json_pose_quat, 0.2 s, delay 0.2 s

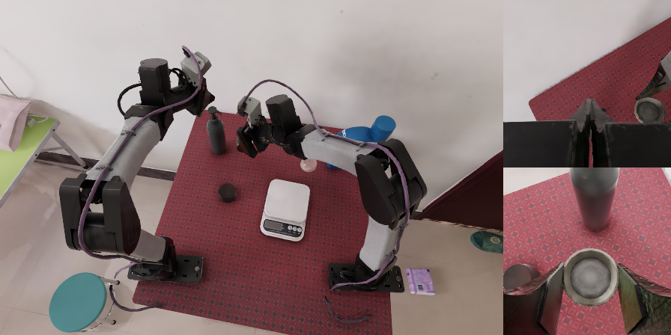R 368 77 132, 36 78 -51, 89 -45 -6, 55. L 422 171 265, 73 -59 -33, -64 -77 -3, 0. Camera -141 32 864, 49 2 -87, 5 -100 0
{"right": {"position": [0.368, 0.077, 0.132], "rotation": [0.279, -0.749, -0.441, -0.407], "gripper": 0.055}, "left": {"position": [0.422, 0.171, 0.265], "rotation": [0.183, 0.765, -0.287, 0.547], "gripper": 0.000}}

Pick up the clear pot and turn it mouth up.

{"right": {"position": [0.282, -0.009, 0.117], "rotation": [0.275, -0.728, -0.431, -0.457], "gripper": 0.040}, "left": {"position": [0.447, 0.082, 0.261], "rotation": [0.178, 0.798, -0.335, 0.469], "gripper": 0.076}}
